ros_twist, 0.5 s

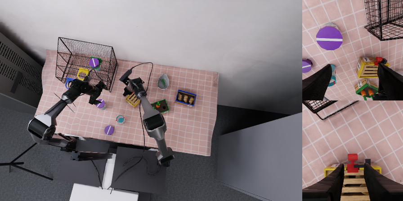R 393 -17 104, 17 27 -95, 85 -52 1, 32. L 302 128 172, 13 -25 -96, 93 -31 20, 77. Camera -6 -209 1212, 29 4 -96, 14 -99 1

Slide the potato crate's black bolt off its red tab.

right_twist: {linear: {x: 0.007, y: 0.012, z: -0.043}, angular: {x: -0.02, y: 0.01, z: 0.01}}
right_gripper: {position: 0.030}
left_twist: {linear: {x: 0.000, y: 0.000, z: 0.000}, angular: {x: 0.00, y: 0.00, z: 0.00}}
left_gripper: {position: 0.078}
